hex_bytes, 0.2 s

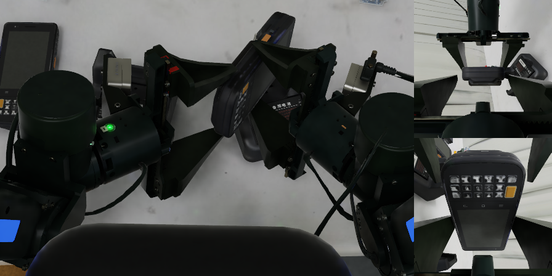R 48 682 470, -64 12 76, 11 -96 25, 69. L 10 665 424, 81 22 53, -11 97 -24, 84. Camera 849, 0 87 50, 100 0 0

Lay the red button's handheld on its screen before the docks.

800800800800800800A757FD7FD830800800800000
